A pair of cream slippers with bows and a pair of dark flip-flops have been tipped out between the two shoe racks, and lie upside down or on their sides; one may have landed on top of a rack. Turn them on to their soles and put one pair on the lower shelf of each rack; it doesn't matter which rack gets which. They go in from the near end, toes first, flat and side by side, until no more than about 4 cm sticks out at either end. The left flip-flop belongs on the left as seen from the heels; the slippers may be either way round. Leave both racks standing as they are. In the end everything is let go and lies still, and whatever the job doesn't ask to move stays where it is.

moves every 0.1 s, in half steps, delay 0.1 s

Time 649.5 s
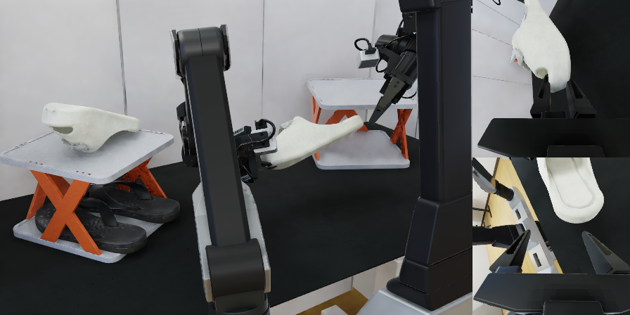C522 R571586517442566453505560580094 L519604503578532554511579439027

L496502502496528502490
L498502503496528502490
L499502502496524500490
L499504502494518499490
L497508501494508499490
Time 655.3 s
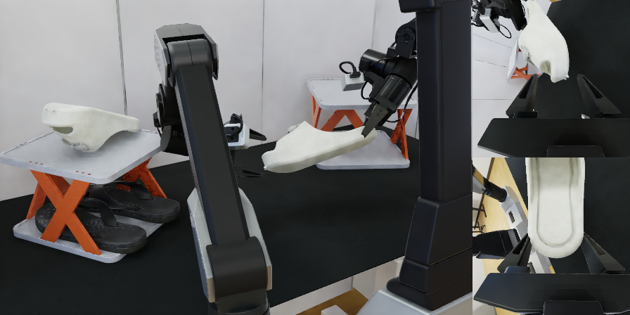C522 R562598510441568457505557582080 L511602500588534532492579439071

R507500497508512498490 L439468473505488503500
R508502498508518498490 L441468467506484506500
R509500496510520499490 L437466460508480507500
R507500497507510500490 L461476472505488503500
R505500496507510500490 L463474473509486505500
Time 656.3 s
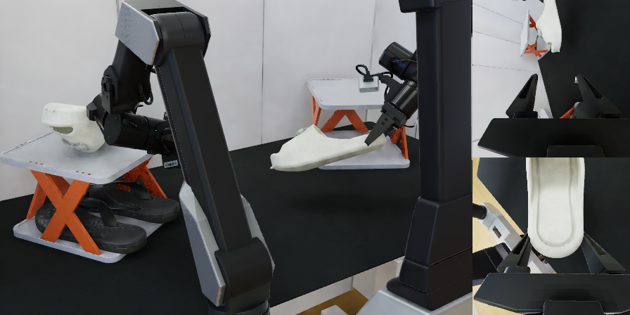C522 R567601510437576484531544584080 L487590486573537557499584446071

R511502497513522498490 L441468455511476509500
R505500496509512501490 L462474470510484506500
R505500496507512500490 L464476471507484504500
R507502500510518499490 L455472466508480507500
R509502496513520498490 L441468458511476509500
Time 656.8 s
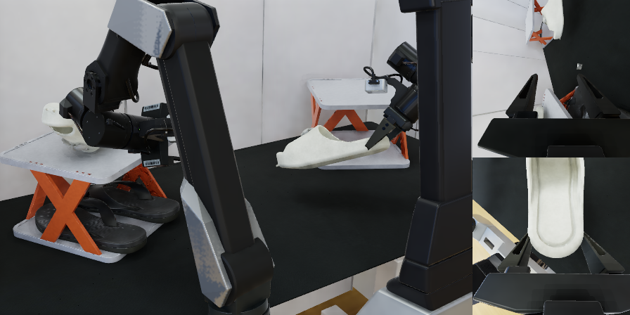C522 R569602511438579500546536581080 L476584478562537570501588453071

R505498496507512500490 L464476471508484507500
R505498496508512502490 L460482474506484506500
R506500501512518500490 L449478472509482508500
R509504496513520498490 L433474467511476509500
R503500495507512500490 L457482479506484506500
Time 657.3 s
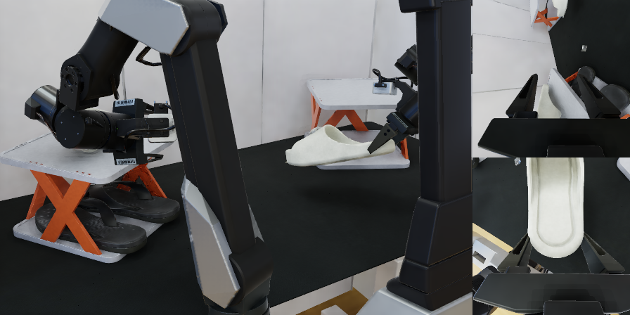C522 R572604511442580517559527576080 L464579471547535581502592460071

R502498497506512501490 L455484482508484507500
R506500501509518501490 L441480481509482508500
R508502498513520498490 L427478475511478513500
R505500496509512501490 L449484484507486509500
R503500495509512501490 L451484485509486508500
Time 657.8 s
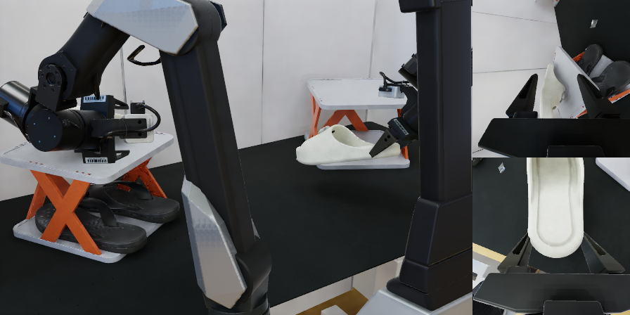C522 R575605510447579531570520569080 L451575466532532589500594466071

R507500500510520499490 L439480482511482509500
R508504498510520499490 L425480477511478513500
R503504495507512500490 L452488483507486509500
R505506496508514498490 L454490484508486510500
R508504498511520497490 L440486483511482509500
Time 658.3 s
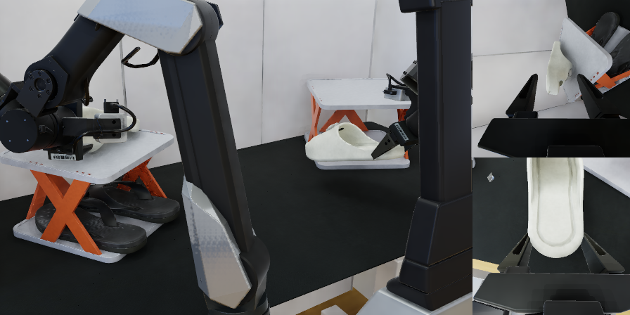C522 R577606511454577545580513559080 L437570463517527595497596473071

R509506496511520497490 L430484477511480513500
R512508496512524496490 L433494491511482513500
R516510496517530494490 L436506506510482511500
R509514501517530494490 L458522519505488508500
R501518503517528494490 L478530529501494503500
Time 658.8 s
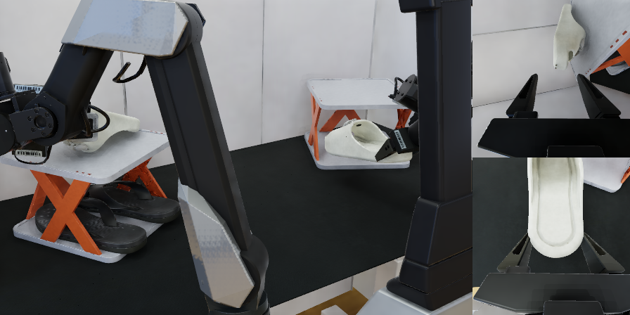C522 R581607511470571563592505539080 L421566461499519598491598481071

R484528519518532497490 L494522522
R467536527518532497490 L499510509
R474526520511520497490 L500506500
R479522520508514498490
R478518524510516503490
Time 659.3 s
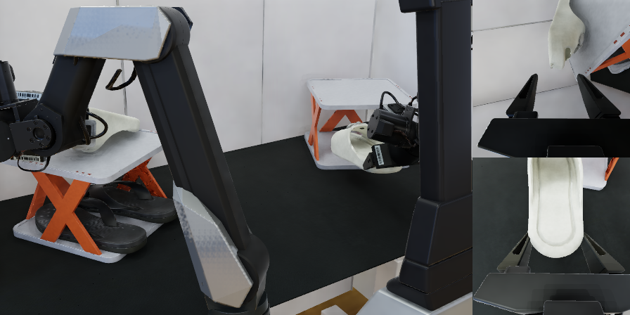C522 R577614515487564576598499518080 L419569464497519598490598481071

R476522525510516503490
R481518521509512501490
R485512517506510501490
R487508513505510503490
R488506512505508503490
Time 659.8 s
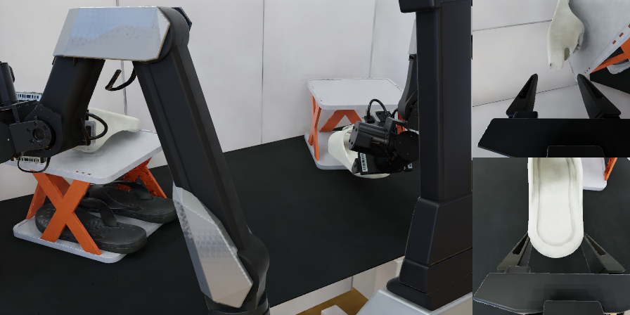C522 R573618519494560580600499509080 L419570464497519598491598481071

R490506513504506500490
R492508514504508500490
R490506513506508501490
R491506511504506500490
R496502507
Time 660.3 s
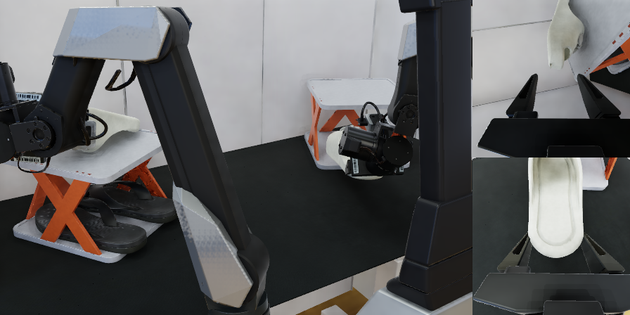C522 R570620521497558582600500504080 L419570464497519598491598481071

R500498504
R501496503
R501498503
R500496504
R501498503
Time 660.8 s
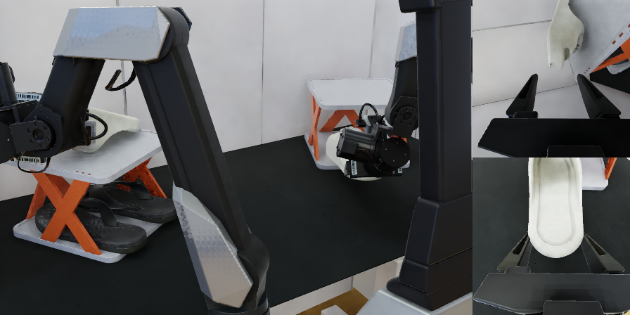C522 R570620521498557582600499503080 L419570464497519598491598481071

hold
hold
hold
R500504519503500499490
R500506535
R506512557504502500490
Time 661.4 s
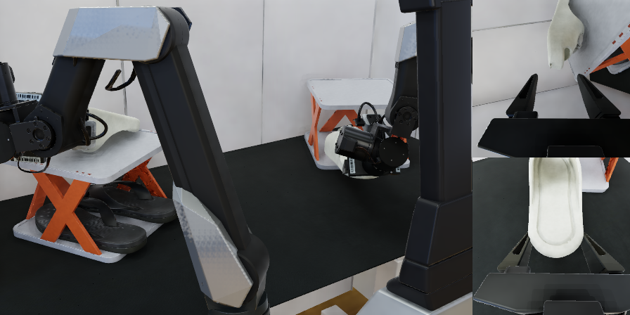C522 R569620524498556583600500503080 L419570464497519598491598481071

R506518569507500500490
R509516555
R509518555504502500490
R503518562505500499490
R504516563506502501490
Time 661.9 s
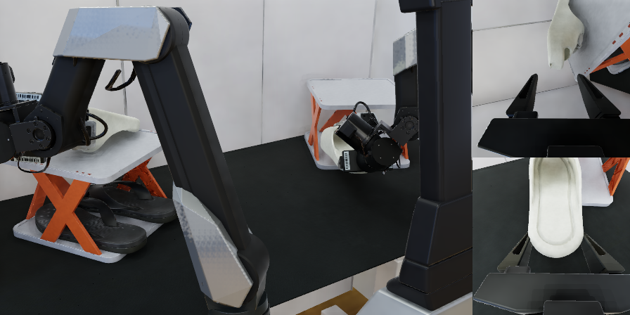C522 R569623538497551586600499504080 L419570464497519598491598481071

R505518561504502500490 L500502512503502499500
R502518567504502500490 L499504521
R501516566506502501490 L497508521500504500500
R501516566506502501490 L497508528
R499516560 L495506536500504500500
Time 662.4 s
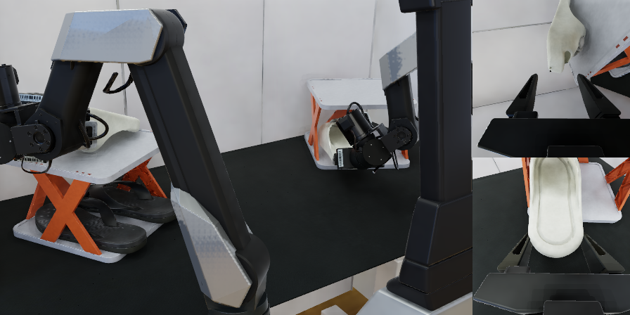C522 R570627554498548588600498503080 L419571468499518598491598482071

R499514556503500502490 L497506536
R498506534 L497504521
R498508527 L498504520
R495508527503498502490 L497502524
R497508528 L499504525
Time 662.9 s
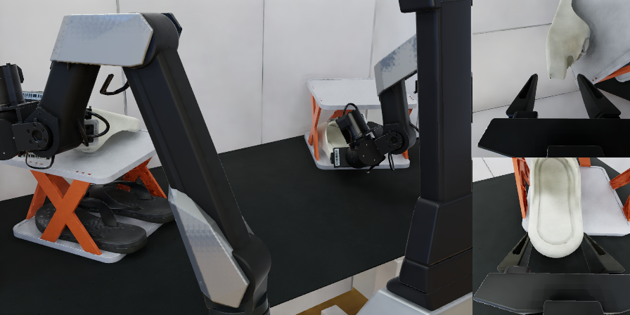C522 R570630563498546589600498503080 L419572474500518598490598482071

R498508522 L499504521
R497506517 L497502517
R496500511 L498500511
R497502510 L498500511
R497506510 L497502512
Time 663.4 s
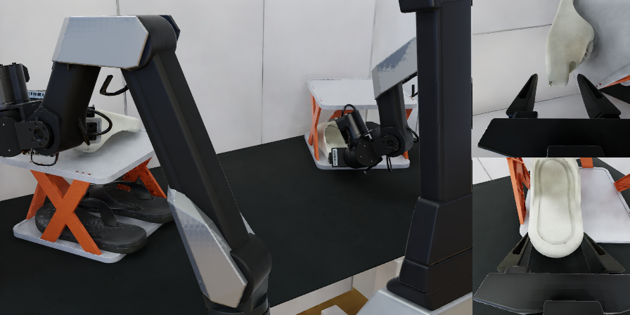C522 R570632568498545589600499502080 L419573478501518598490598482071

R497508512 L498502515
R497506512 L498502515
R498504508 L498500511
R496504502 L498500503
R497502501
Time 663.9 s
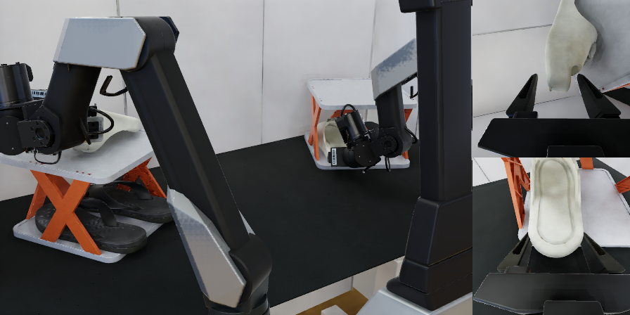C522 R570632570499544590600500502080 L419573481501518598490598482071

hold
hold
hold
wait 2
R498502499500500500516 L500500500502500501460
R498502499500500500516 L500500500502500501460
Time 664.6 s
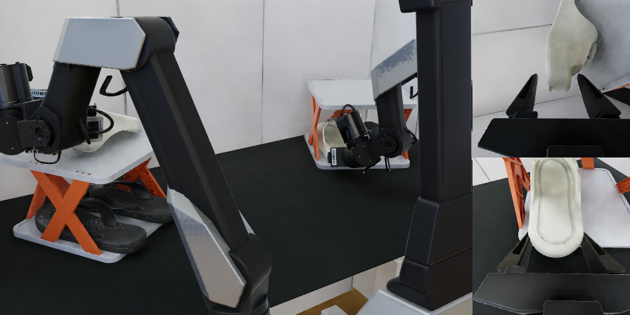C522 R570632570498544590600499502080 L419573481501518598491598482065

R498500499500500500513 L500500500500500500460
L500500500500500500461
L500500500500500500467
L500500500500500500467
L500500500500500500467
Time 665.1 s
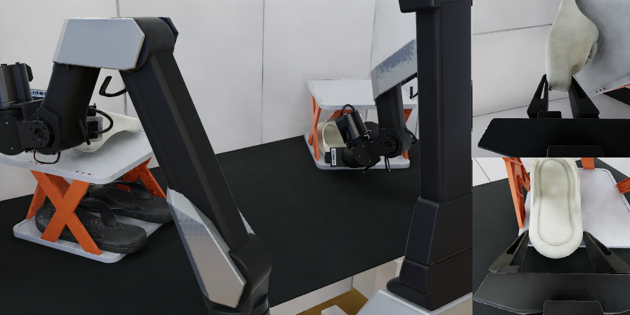C522 R569632570498544590600500502094 L419573481501518598490598483033

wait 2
R500490484
R501480470
R498464448 L501482498
R499452434501496498500 L502464497500498500490
R499444439502486497500 L513450498496496495490
R500442449503480495500 L521434501493494496490
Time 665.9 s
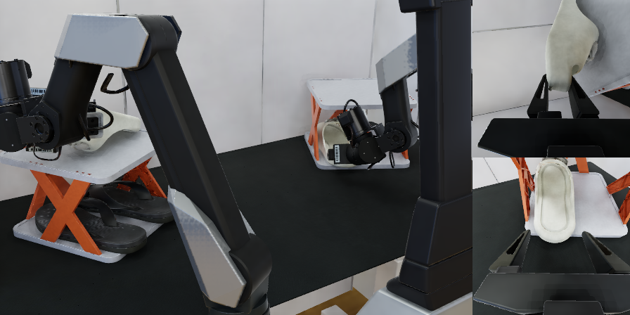C522 R570626561497544590600498504094 L419572481500520598495598480033

R505438468504472493500 L539438509490496489490
R504436481505466491500 L556448515487498483490
R508434491507464492500 L568466519482498475490
R510436494507464492500 L572474520481498473490
R514436497508466491500 L576478522481500473490
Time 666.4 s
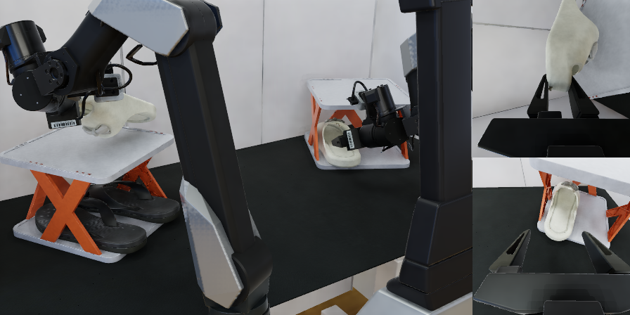C522 R569611554474542587594490532094 L429565483499535594514593466033

R514434497508466491500 L576480522480500472490
R514434497507464492500 L573482522480498472490
R514434497508464491500 L572480524481498470490
R513434498508466491500 L573482522481500470490
R512432500508466491500 L573484522482500471490
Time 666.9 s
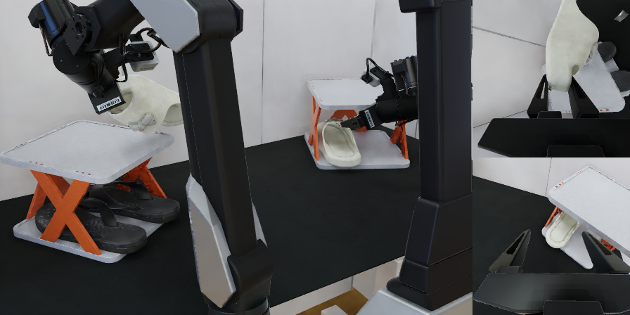C522 R570597552449541576576479562094 L446565487508553585541576449033

R509434501511466493500 L571486521481500470490
R507438500513468494500 L571488521481500470490
R503458495515470495500 L569496525481498470490
R497470493518470497500 L570504523479498469490
R493490489523470497500 L572512524480500467490
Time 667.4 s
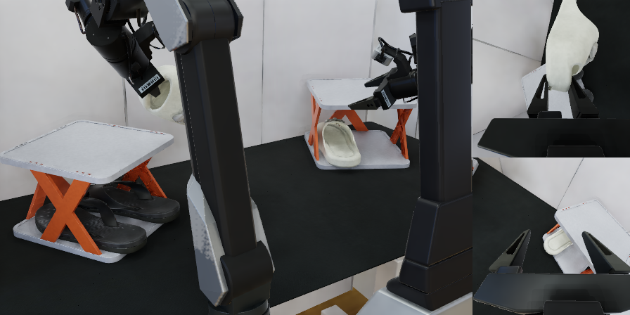C522 R570584550430538560551468580094 L462564491521564574561550439033

R489502487524470498500 L570520523480500467490
R489514484523470497500 L570526523477500468490
R489516484522472499500 L570526523477498468490
R488512486522472499500 L570526523480498467490
R488514486523470497500 L571526521480500467490
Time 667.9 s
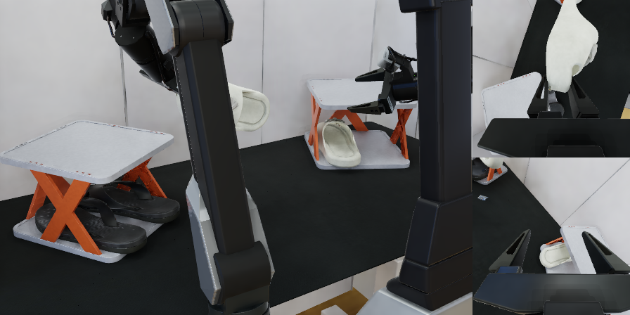C522 R566583546415526545528449581094 L479570496538570561574517435033

R488512486523470497500 L572526520478500466490
R488514486523472497500 L572526520478500466490
R486512485524472498500 L571528521478500466490
R488510486522472499500 L571526521480498467490
R492506493513484498500 L545516515489500479490
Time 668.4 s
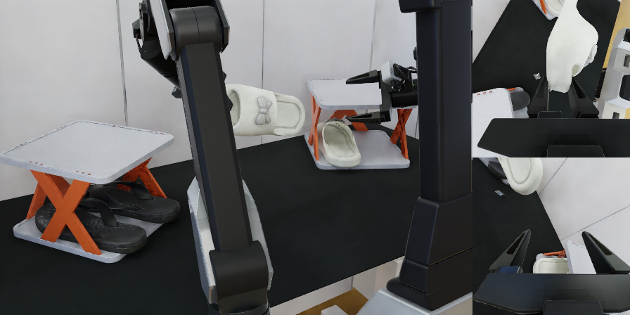C522 R562585541405519525505432573094 L495577500555567549577481439033

R493504496513484498500 L539512512491502483490
R491504492516480500500 L539512512488500481490
R491506495514482499500 L543512514491500480490
R495506497507490500500 L526506511496500488490
R494504494510488499500 L522504506496502491490
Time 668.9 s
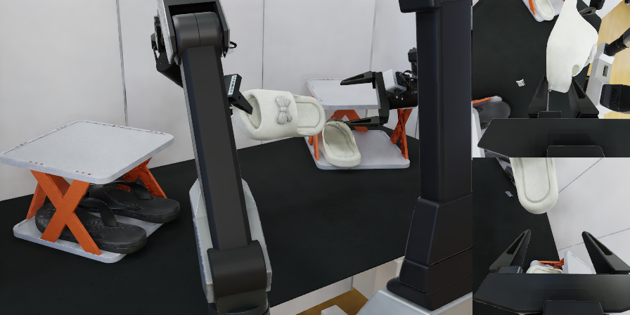C522 R559586539402517512494423563094 L504580503564563543574464443033

R492506490514482499500 L523502504496500488490
R491504492513482498500 L525504505496500488490
R495504497507490500500 L516502505500502493490
R495502497509488501500 L510498503
R492506493514484499500 L506496501
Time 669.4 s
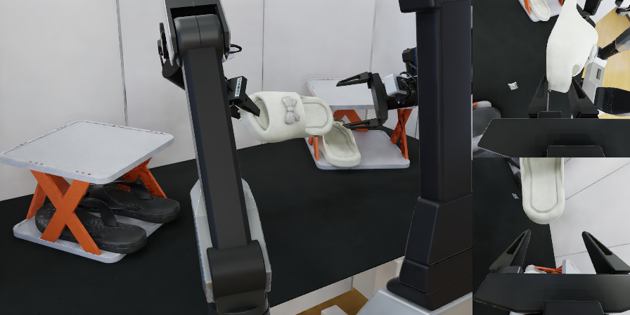C522 R558586537401517501486417554094 L507582504568561541572457446033

R492506493513484498500 L504494500
R491504492510484499500 L504494500
R491502492510486499500 L504494500
R495502497507492500500 L503496502
L502496501
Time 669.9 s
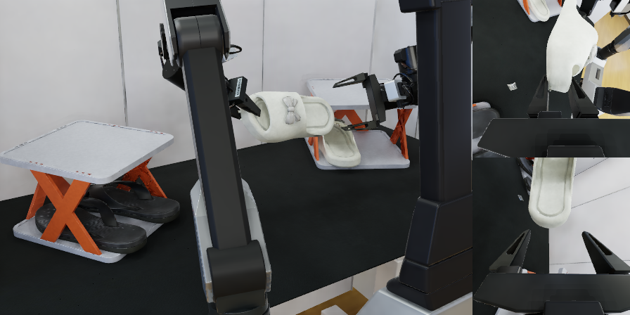C522 R556587535402518490480412542094 L508582504568560541571457445033

hold
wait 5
R502500485497508498500
R505500473493514496500
R492502463491514495500
R478502463493514496500
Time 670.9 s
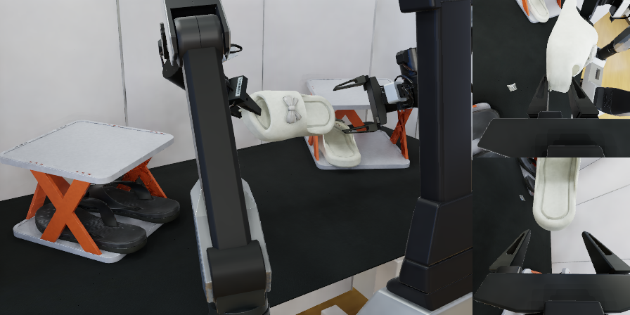C522 R556588533402520495480413546094 L508582504569560541571457445033

R466506475497508498500
R464506486
R468506495
R473506498
R481502500
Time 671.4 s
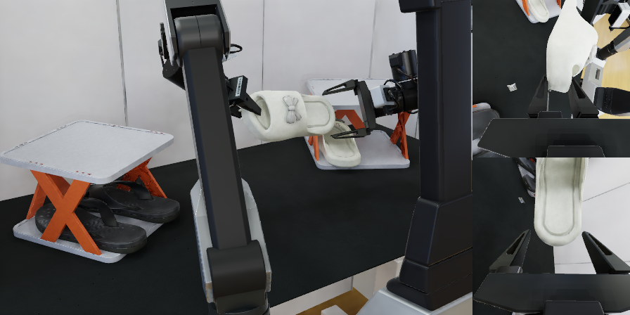C522 R548589528402522499481414548094 L508582504569560541571457445033

R484502500
R486502501
R484504500
R485502502
R485502502
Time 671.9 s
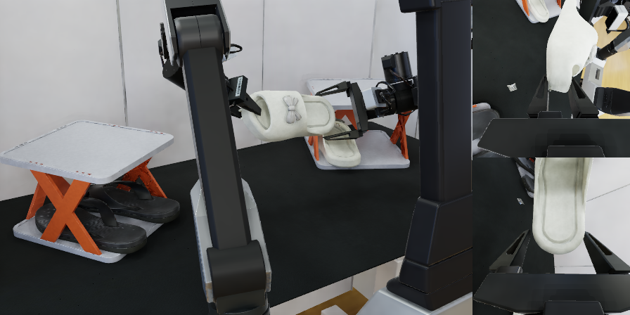C522 R545590528402522499481414548094 L508582504569560541571457445033

R490500501
R496500500
hold
hold
hold
R499500502499500502460
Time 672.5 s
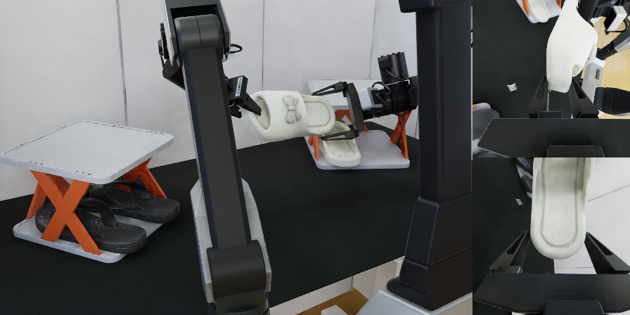C522 R543590528402521499481414548094 L508582504569560541571457445033

R500500500499500502460
R500502500500500500460
R500500500500500500460
R502500501500500500460
R500500500500500500460
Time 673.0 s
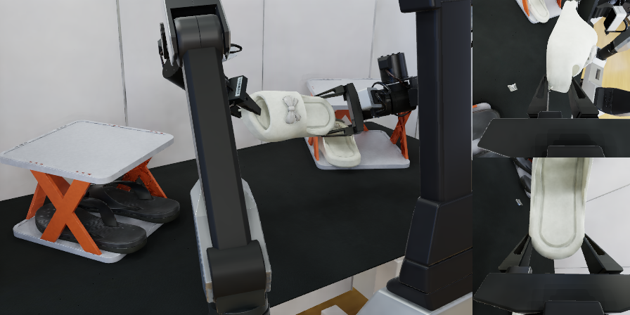C522 R543590528402521499481414548078 L508581504569560541571457445033

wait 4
L500500500500500500536
L500500500500500500536
L500500500499500502530
L500502500499500502510
hold
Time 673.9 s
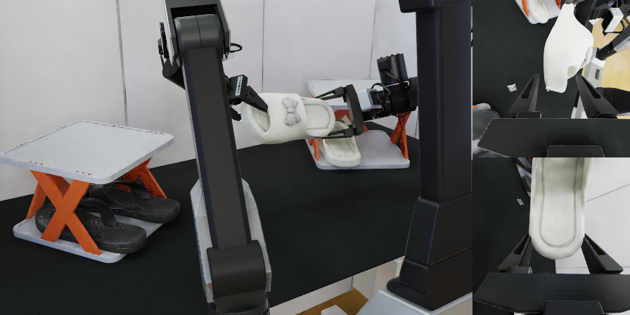C522 R543591528402522499481415549078 L508581504569559541571457444067

R500496500
hold
L490492494
L478482487
R501500498494504499490 L460468481
R503502495489508496490 L448456474
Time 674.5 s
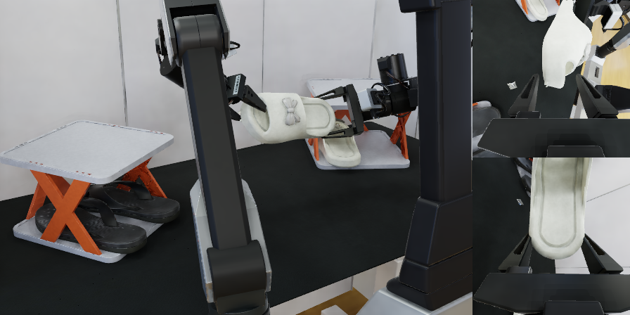C522 R543591529402522500481415550078 L506580502569560540570457444067

R504506489479510492490 L442450472
R505508484471512490490 L442450472
R506510482469514489490 L452458479
R507510481468516488490 L463468485
R508510479468516488490 L479486492
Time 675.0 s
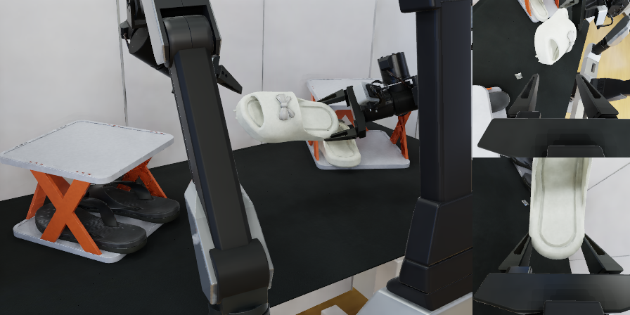C522 R544593527405530506482430569078 L495569495569560541571458443067

R508510479468516488490 L489498498
R511510481468518488490
R514512480470520487490
R518512478472520488490
R519512476470520487490
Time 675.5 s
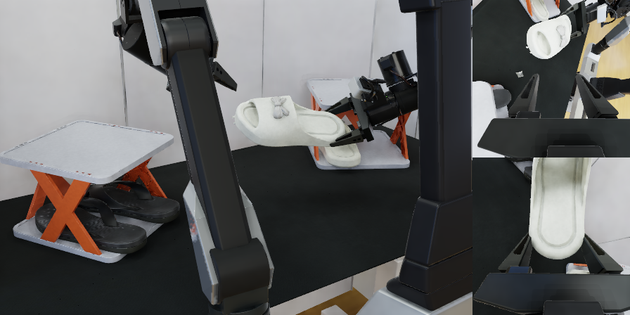C522 R547597523411544513490454588078 L493568494568560541571458444067

R521512477470522487490
R522510478472522488490
R525510478474522489490
R528512480475524487490
R531512479477526488490
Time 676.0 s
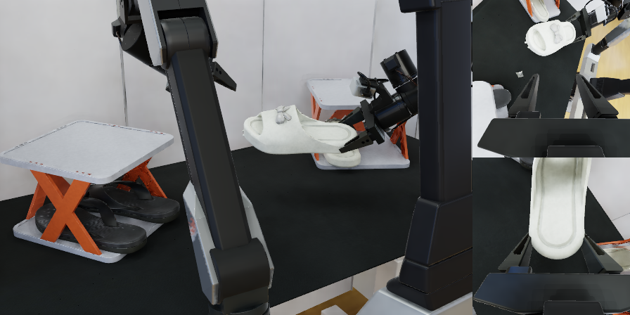C522 R554600519420558519507478597078 L493568494569560541571457444067

R534512478477528488490
R537512478478528489490
R538512479479528488490
R542510481481528489490
R545508483483530490490
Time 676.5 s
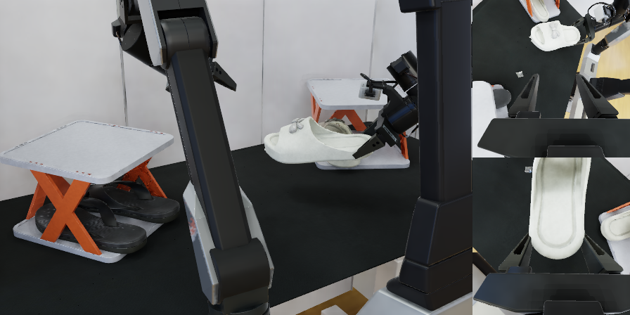C522 R563604514434570526532495595078 L493568494569560541571457444067

R549506485485532491490
R551508484487532490490
R555506486489534491490
R558506485489534491490
R560502489493534491490
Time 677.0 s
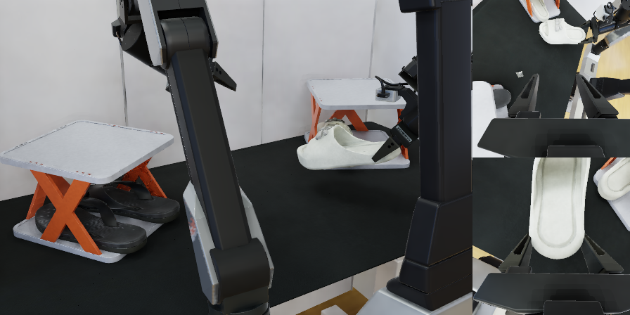C522 R576606512450579535560503580078 L493568494569560541571457444067

R563500491497536493490
R564498494500536496490
R566496495500536496490
R568494499504536498490
R568490503507534500490
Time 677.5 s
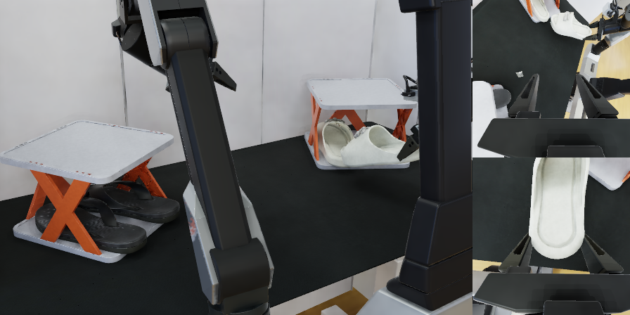C522 R593606511468581549584501554078 L493568494569560541571457444067

R562492509511534502490
R557496513512534503490
R529512522513534501490
R506524529516532500490
R486534531513528498490
